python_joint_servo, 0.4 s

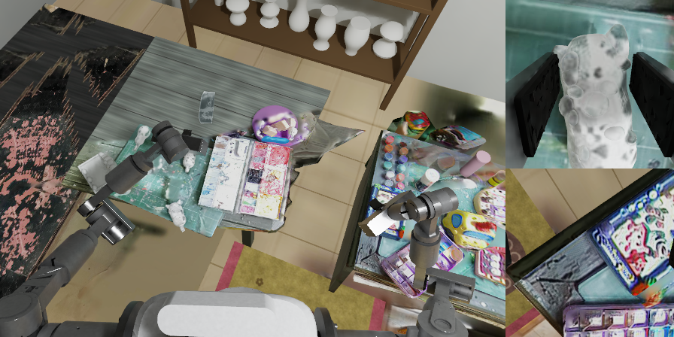R joints 135 -60 -91 -114 42 137 -19, 411 -441 202, 28 0 -96, 59 -79 18, 94. L joints -136 -91 140 -85 -22 99 -41, 648 193 192, 34 -8 -94, -21 -98 0, 40. Camera 7 -42 1314, 46 1 -89, 3 -100 1
right.servo_j([2.353, -1.045, -1.596, -1.994, 0.727, 2.395, -0.331])
right.gripper.move(0.094)
left.servo_j([-2.368, -1.580, 2.445, -1.482, -0.392, 1.719, -0.711])
left.gripper.move(0.040)

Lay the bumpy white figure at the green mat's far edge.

left.servo_j([-2.393, -1.530, 2.419, -1.435, -0.467, 1.647, -0.546])
left.gripper.move(0.000)
